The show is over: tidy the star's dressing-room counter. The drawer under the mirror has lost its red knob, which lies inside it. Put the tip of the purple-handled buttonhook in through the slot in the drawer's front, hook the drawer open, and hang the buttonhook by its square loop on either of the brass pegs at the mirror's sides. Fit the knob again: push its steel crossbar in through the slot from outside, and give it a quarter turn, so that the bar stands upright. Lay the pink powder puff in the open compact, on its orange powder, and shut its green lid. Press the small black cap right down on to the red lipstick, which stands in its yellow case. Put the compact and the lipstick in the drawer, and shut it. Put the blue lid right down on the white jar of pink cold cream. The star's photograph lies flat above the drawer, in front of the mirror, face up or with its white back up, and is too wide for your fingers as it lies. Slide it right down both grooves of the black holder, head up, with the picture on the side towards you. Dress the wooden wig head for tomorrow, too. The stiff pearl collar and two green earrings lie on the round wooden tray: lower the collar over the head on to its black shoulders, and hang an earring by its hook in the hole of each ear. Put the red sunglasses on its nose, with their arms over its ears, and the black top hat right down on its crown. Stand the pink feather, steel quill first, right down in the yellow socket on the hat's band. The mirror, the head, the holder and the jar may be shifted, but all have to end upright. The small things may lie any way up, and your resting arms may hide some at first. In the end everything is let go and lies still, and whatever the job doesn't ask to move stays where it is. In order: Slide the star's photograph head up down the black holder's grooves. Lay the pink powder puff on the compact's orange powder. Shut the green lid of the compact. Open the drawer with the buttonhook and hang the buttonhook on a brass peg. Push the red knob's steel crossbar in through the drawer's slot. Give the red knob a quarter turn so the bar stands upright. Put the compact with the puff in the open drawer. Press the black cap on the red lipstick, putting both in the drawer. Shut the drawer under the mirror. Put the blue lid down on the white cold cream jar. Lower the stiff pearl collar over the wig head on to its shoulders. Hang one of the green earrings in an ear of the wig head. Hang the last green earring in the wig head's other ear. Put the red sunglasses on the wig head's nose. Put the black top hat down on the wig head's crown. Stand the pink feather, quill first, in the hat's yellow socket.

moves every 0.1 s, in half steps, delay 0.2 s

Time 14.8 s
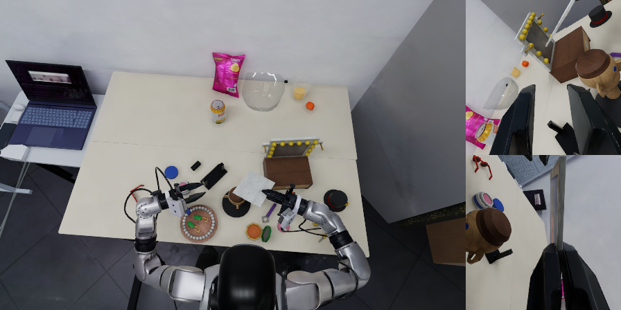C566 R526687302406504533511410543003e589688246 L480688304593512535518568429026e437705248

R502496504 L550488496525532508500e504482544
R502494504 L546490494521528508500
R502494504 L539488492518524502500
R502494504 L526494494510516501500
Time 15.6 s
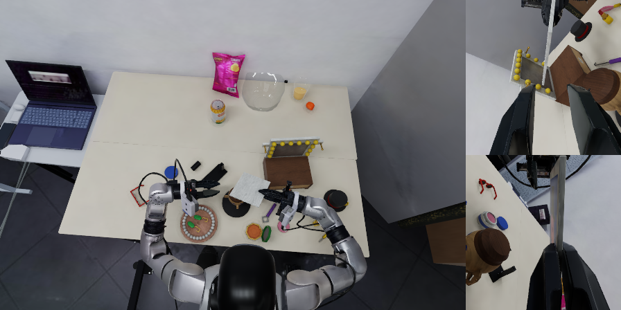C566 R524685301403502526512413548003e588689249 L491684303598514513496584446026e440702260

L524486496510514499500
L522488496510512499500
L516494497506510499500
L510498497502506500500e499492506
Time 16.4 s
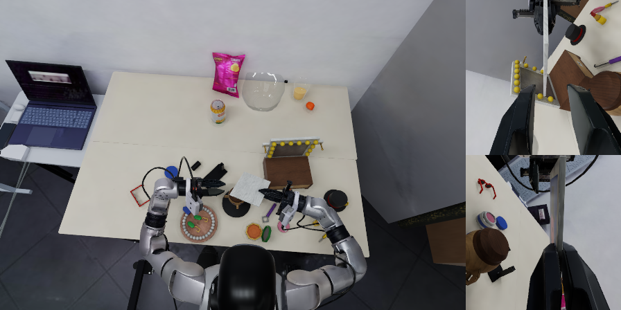C566 R524684301404501526512413548003e588688249 L495684303598517506488587453026e440699264

L504494498
L504496498
L502496500
hold
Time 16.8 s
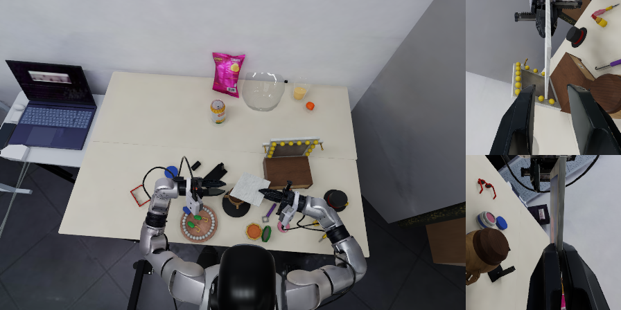C566 R524684301404501526512413548003e588688249 L496683303599515505489588453026e441699264

hold
hold
hold
L518504500
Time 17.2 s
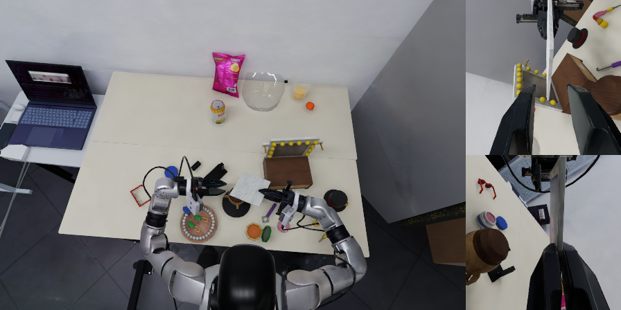C566 R524684301404501526512413548003e588688249 L496683303599515505489588453026e441699264

L534508503
L538510503
L534510503
L528508504
L524508502
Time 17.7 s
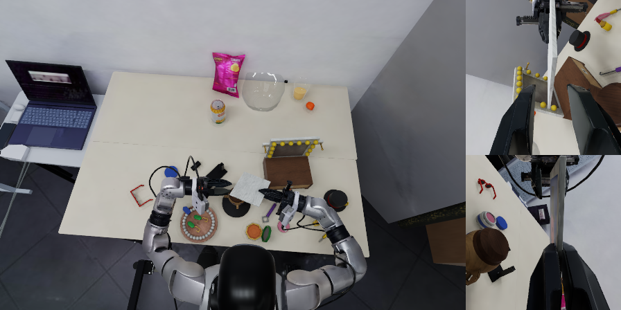C566 R524684301404501526512413548003e588688249 L501683303599514504490588453026e442700265

L520508502
L514506501
L516504501
L516504501
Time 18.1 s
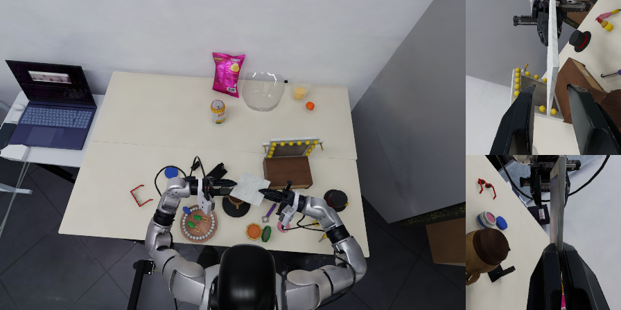C566 R524684301404501526512413548003e588688249 L504684303599514504490587453026e444700266

L518504500
L512504501
L506502501
hold
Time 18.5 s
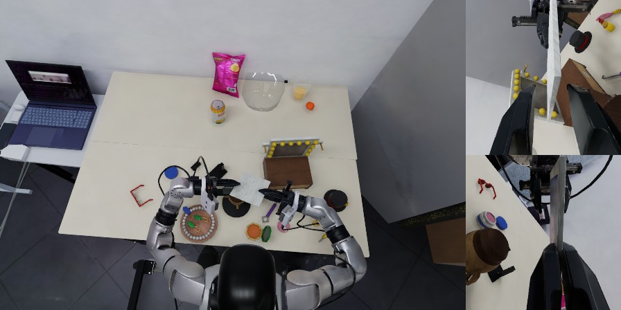C566 R524684301404501526512413548003e588688249 L507685303599514504490587453026e445701267

hold
hold
L502502500502498502474
L502500500502498502474
L502500500502498500486
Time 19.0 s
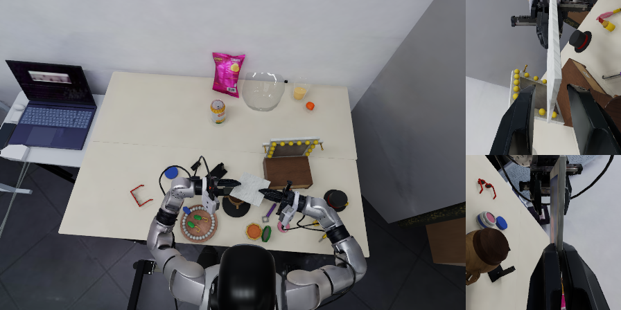C566 R524684301404501526512413548003e588688249 L507685304599515505489588453020e445701267

hold
hold
hold
hold
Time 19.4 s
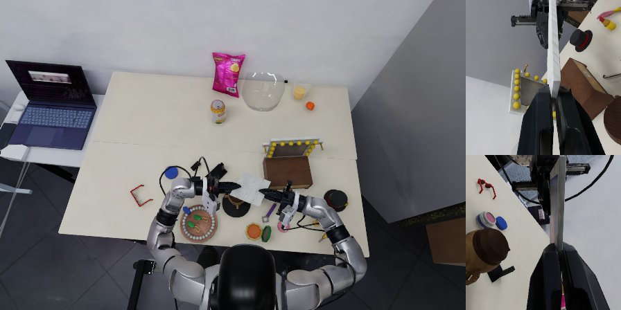C566 R525684301404501526512413548003e588688249 L508685303599515505490588453003e445701267

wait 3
R500500500500500500516
R500500500500500500516
R500500500500500502512
hold
hold
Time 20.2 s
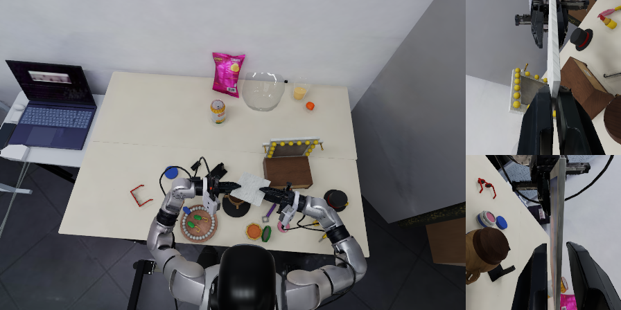C566 R525685302404501527512413548017e588688249 L508685304599515506490588454003e445701267

hold
hold
R518502496
R535500491
R559498487
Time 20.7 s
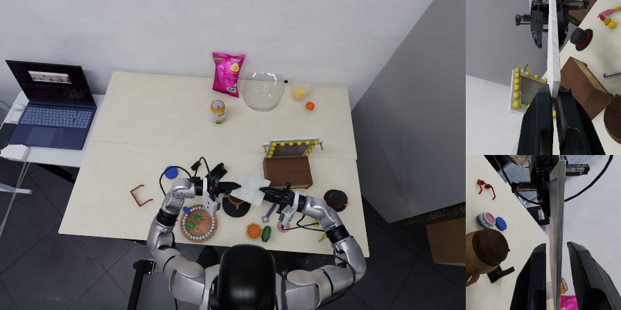C566 R525685301404501526512413548018e588688249 L508685304599515506490588454003e445701267

R567492486
R565492488
R553490491
R544492494
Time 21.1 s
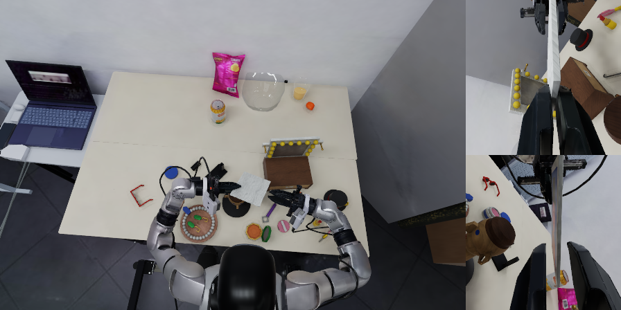C566 R534686299404502526512413548018e590687246 L508685304599515506490588454003e445701267

R536494495
R532496495
R526498496
R522498498
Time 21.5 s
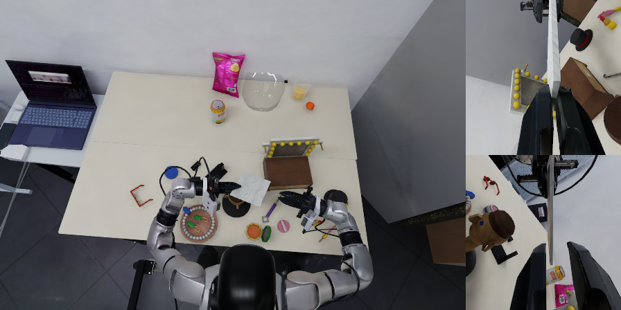C566 R541685298403501526512413547018e590686244 L508685304599515506490588454003e445701267

R520500498
R520502498
R520500496
R514500499
